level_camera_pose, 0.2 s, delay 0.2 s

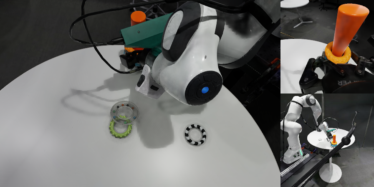R 3 502 406, -31 60 74, 92 0 39, 88. Camera 573, 1 90 44, 100 -1 0
R501625352469560574592500539088

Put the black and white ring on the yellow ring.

R506622342
